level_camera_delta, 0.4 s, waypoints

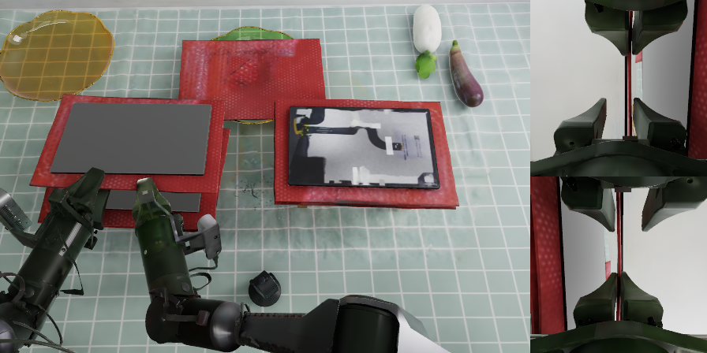R -195 663 315, -32 16 93, 3 -98 17, 3. L -269 649 317, 29 13 95, -3 99 -13, 30. Camera 813, -2 89 45, 100 2 0

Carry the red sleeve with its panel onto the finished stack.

R498494498503500498497 L495504478497489498501
